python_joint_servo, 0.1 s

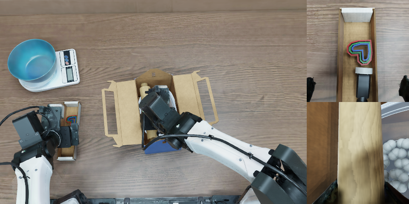R joints 49 94 56 -15 7 44, 292 41 106, 49 37 -79, 13 -93 -35, 36. L joints 25 64 29 -24 14 21, 253 322 81, 55 -1 -84, -1 -100 1, 82. Camera 26 22 900, 36 0 -93, -2 -100 -1
right.servo_j([0.862, 1.641, 0.976, -0.269, 0.126, 0.764])
right.gripper.move(0.036)
left.servo_j([0.437, 1.123, 0.506, -0.426, 0.243, 0.369])
left.gripper.move(0.082)

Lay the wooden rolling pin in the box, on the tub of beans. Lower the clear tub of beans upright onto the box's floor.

right.servo_j([0.856, 1.624, 0.972, -0.270, 0.115, 0.773])
right.gripper.move(0.025)
